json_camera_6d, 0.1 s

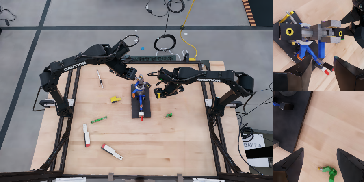R 163 30 987, -27 46 85, 89 -22 40, 44. L -29 -69 887, 58 44 69, 64 27 -72, 27. Camera 1023, -2 -40 -92
{"right": {"position": [0.163, 0.030, 0.987], "rotation": [-0.366, -0.862, 0.351, 0.892, -0.217, 0.398], "gripper": 0.044}, "left": {"position": [-0.029, -0.069, 0.887], "rotation": [0.501, -0.856, 0.126, 0.644, 0.272, -0.715], "gripper": 0.027}}

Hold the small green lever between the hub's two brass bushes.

{"right": {"position": [0.185, 0.046, 0.996], "rotation": [-0.215, -0.790, 0.574, 0.950, -0.033, 0.311], "gripper": 0.045}, "left": {"position": [-0.029, -0.069, 0.887], "rotation": [0.500, -0.857, 0.125, 0.645, 0.272, -0.714], "gripper": 0.028}}
